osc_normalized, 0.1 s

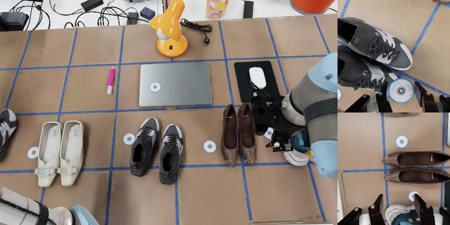R 356 -273 201, 0 0 -100, 100 -3 0, 57. L 537 731 117, -1 0 -100, 89 46 -1, 49. Camera 161 -1 815, 42 3 -91, -2 -100 -4

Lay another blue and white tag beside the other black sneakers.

[0.000, 0.000, 0.000, 0.000, 0.000, 0.000, -0.30, -0.058, 0.121, -0.065, -0.001, 0.000, -0.097, -0.07]
